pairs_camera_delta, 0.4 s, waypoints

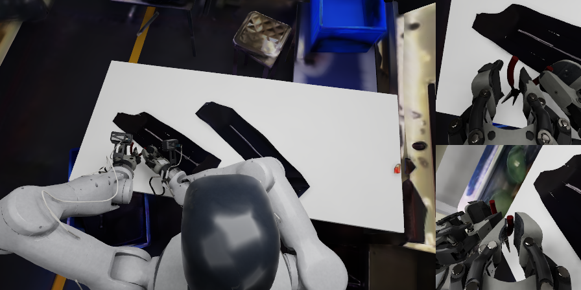R -284 23 1073, -74 -61 30, 44 -11 89, 9. L -333 18 1061, -7 -50 86, 98 11 15, 21. Camera 1144, -1 -34 -94

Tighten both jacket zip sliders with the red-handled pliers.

R: position x=-3 y=-3 z=+1 rotation rx=+1.7 ry=+3.4 rz=-6.6 grip=-9 | L: position x=-5 y=+4 z=+4 rotation rx=-1.9 ry=+9.7 rz=-1.5 grip=+1
